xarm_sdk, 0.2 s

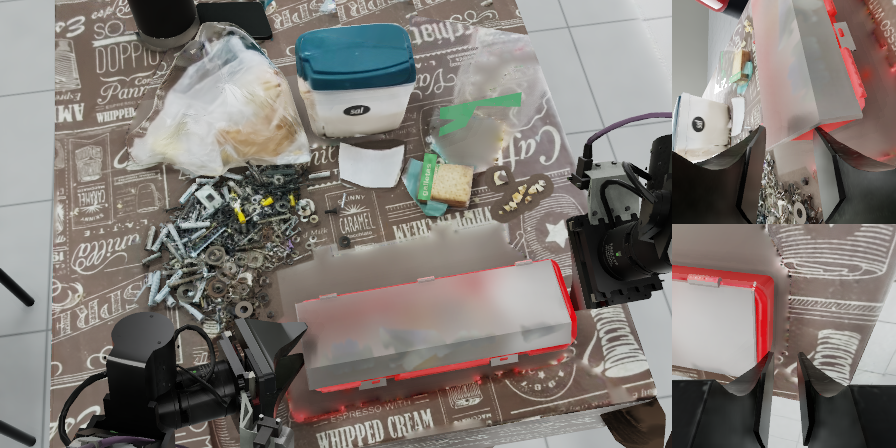R 314 -266 56, 25 24 -94, 24 -95 -18, 19. L 248 63 68, 32 -91 -28, -57 5 -82, 38. Camera -1 -1 868, 45 3 -89, 1 -100 -2
right.set_servo_cartesian([314.3, -266.1, 56.1, -169.0, -17.0, 11.0])
right.set_gripper_position(184)
left.set_servo_cartesian([247.7, 63.3, 67.6, -108.6, -30.2, -150.8])
left.set_gripper_position(374)

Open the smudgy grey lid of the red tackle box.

right.set_servo_cartesian([313.6, -267.3, 55.3, -168.7, -16.6, 11.2])
right.set_gripper_position(194)
left.set_servo_cartesian([247.6, 61.6, 78.9, -107.9, -29.7, -151.6])
left.set_gripper_position(368)
